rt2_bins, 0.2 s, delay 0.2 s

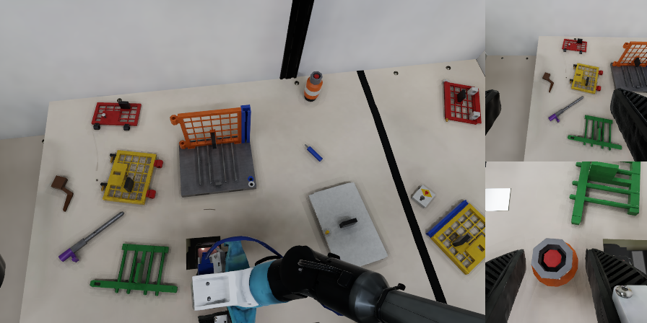R 156 40 42, -1 64 -77, 100 0 0, 56. L 207 282 340, 79 -4 -61, -2 -100 4, 97. Camera 119 -21 686, 41 -5 -91, -13 -99 0

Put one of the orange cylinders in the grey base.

0 128 128 128 128 128 127 212 128 128 128 128 128 128 1
